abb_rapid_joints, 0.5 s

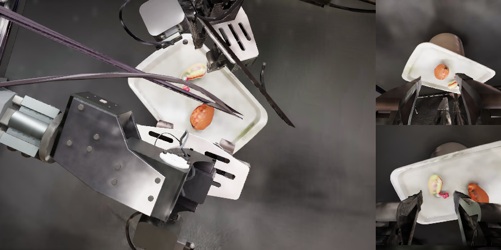R joints -18 18 -12 10 76 -51, 112 -7 177, -14 19 -97, -84 -54 1, 41. L joints -15 25 -22 25 89 84, -36 -9 192, 43 -7 -90, 22 98 3, 49. Camera -167 -12 703, 29 3 -96, 13 -99 1
T_ROB_R: MoveAbsJ [-17.7,18.3,-12.1,10.1,76.0,-51.1], vmax, fine, tool0;
T_ROB_R: g_MoveTo 41.2;
T_ROB_L: MoveAbsJ [-15.3,25.3,-21.8,25.4,88.5,84.0], vmax, fine, tool0;
T_ROB_L: g_MoveTo 49.4;

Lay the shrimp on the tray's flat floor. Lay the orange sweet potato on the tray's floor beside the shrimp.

T_ROB_R: MoveAbsJ [-18.3,16.9,-14.1,10.1,77.9,-51.0], vmax, fine, tool0;
T_ROB_R: g_MoveTo 41.7;
T_ROB_L: MoveAbsJ [-17.7,26.8,-25.2,25.2,91.1,82.7], vmax, fine, tool0;
T_ROB_L: g_MoveTo 49.8;
